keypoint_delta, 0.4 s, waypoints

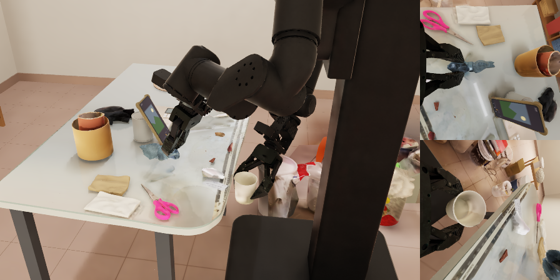R 104 777 1026, -55 65 -52, -69 0 72, 63. L -112 608 999, -38 91 15, 50 6 86, 17. Camera 678, 0 49 87, 100 0 0

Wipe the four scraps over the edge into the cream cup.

R496500486493499508508499493 L499496473521503505529507542
